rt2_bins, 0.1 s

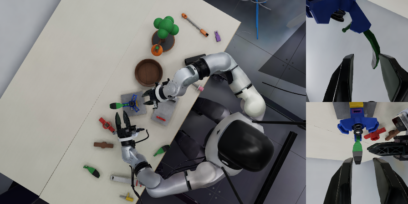R 342 46 172, 46 51 -73, -68 73 9, 25. L 393 153 116, 73 -69 -4, 60 66 -45, 28. Camera 293 65 1083, 2 -3 -100, -83 -56 0

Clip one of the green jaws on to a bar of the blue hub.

0 128 128 128 128 128 128 177 122 130 127 129 141 135 125
